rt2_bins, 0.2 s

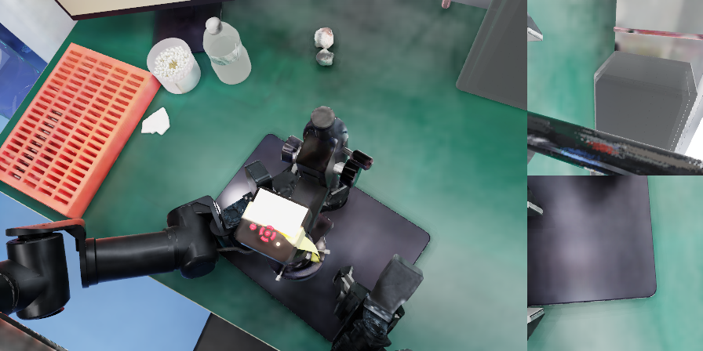R 295 -152 21, 50 5 -87, -20 -96 -17, 85. L 469 -21 64, 80 -58 -13, -55 -81 20, 85. Camera 222 -145 850, 22 30 -93, 40 -90 -19

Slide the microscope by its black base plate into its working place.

0 132 134 128 128 128 130 63 131 136 128 127 128 129 55
